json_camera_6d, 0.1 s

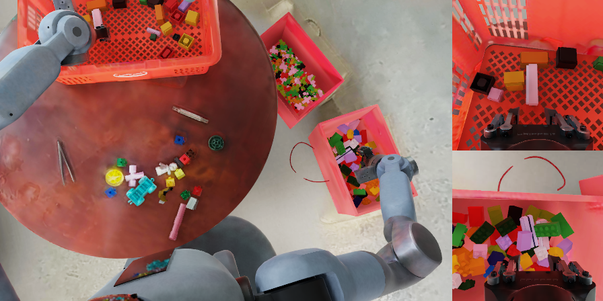R 486 21 1386, 1 -15 99, -35 -93 -13, 45. L -350 -313 1041, -9 -27 96, 98 -20 4, 41. Camera 1561, 0 -18 -98
{"right": {"position": [0.486, 0.021, 1.386], "rotation": [-0.935, 0.349, 0.062, -0.354, -0.926, -0.132], "gripper": 0.045}, "left": {"position": [-0.350, -0.313, 1.041], "rotation": [-0.176, -0.941, -0.287, 0.980, -0.195, 0.038], "gripper": 0.041}}

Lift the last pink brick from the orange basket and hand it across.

{"right": {"position": [0.469, 0.003, 1.323], "rotation": [-0.921, 0.388, 0.035, -0.387, -0.902, -0.190], "gripper": 0.046}, "left": {"position": [-0.351, -0.320, 1.051], "rotation": [-0.176, -0.942, -0.287, 0.980, -0.195, 0.038], "gripper": 0.040}}
